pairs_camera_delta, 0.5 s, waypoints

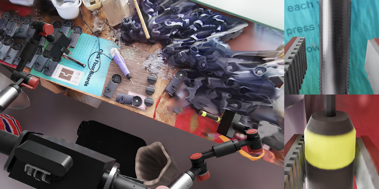R 446 146 1268, -21 -11 97, -37 93 2, 25. L -472 -247 1367, 24 38 89, -49 84 -22, 34. Camera 1304, 0 -26 -97

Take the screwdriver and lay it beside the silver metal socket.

R: position x=-41 y=-1 z=+1 rotation rx=+0.0 ry=-0.3 rz=-0.1 grip=-25 | L: position x=+0 y=-7 z=-29 rotation rx=+0.1 ry=+0.0 rz=-0.4 grip=-1
